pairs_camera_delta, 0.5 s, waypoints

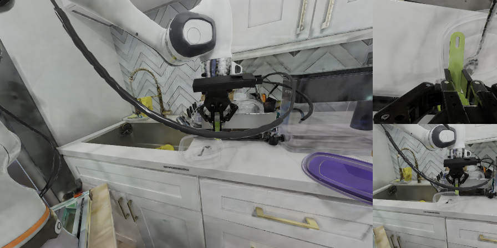R 110 17 423, 12 92 37, -97 3 24, 18. Camera 275, -12 -94 -33

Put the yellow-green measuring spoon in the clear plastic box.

position x=-81 y=+14 z=+25 rotation rx=+0.4 ry=+0.0 rz=-0.1 grip=-18
